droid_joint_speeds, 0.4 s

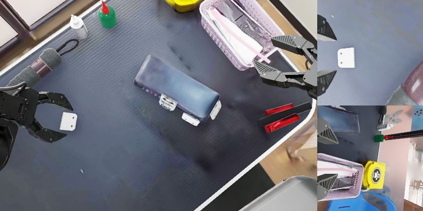R joints -15 -116 85 -150 -57 -28 -34, 297 -301 179, 78 21 -59, 28 -96 3, 61. L joints -59 43 -68 -76 179 15 87, 444 162 55, -33 -33 -89, 71 -71 0, 59. Camera 203 43 960, 16 -10 -98, -55 -83 0

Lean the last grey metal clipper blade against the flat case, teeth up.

[0.00, 0.00, 0.00, 0.00, 0.00, 0.00, 0.00, 0.43, 0.17, -0.10, 0.28, 0.18, 0.00, 0.10, 0.13, 0.44]
